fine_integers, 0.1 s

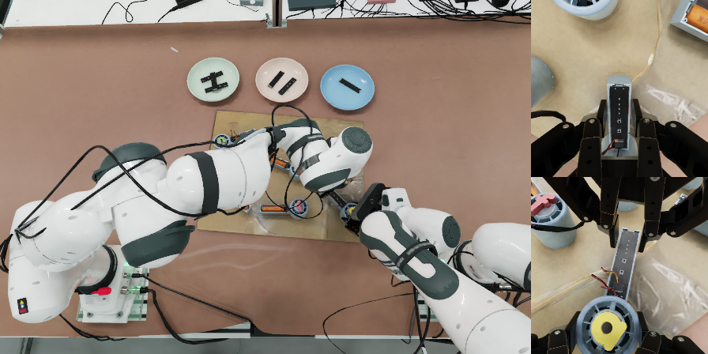R 164 -219 40, 33 41 -85, 78 -63 0, 60. L 237 -159 56, 0 0 -100, 64 -77 0, 31. Camera -68 26 1037, 34 2 -94, -1 -100 -3
16394,-21914,3966,-25320,-12151,-7295,5999,23729,-15897,5604,-29487,-10758,-29,3070

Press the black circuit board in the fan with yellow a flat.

16214,-22006,3258,-25381,-12213,-7089,1965,23884,-16013,6282,-29487,-10732,-26,3052
